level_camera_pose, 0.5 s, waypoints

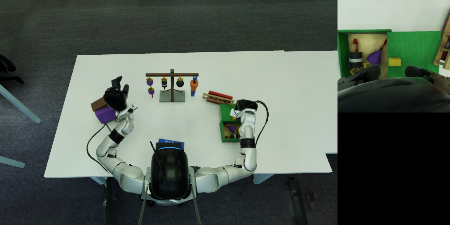R 332 888 467, -22 97 4, 2 -4 100, 36, tips -30 64 129, -30 107 124, -56 44 53. L -209 693 530, 27 0 96, -22 -97 6, 47, tips 27 55 123, 31 114 125, 53 41 49. Camera 995, -2 88 48, 100 2 0
R583722367478597504502496600036t500500500i500500500m500500500 L448673383527500596478403506047t500500500i500500500m500500500

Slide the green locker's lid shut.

R581732367478598500500500600042t500501500i500499500 L448673383527500596478403506045t500499500
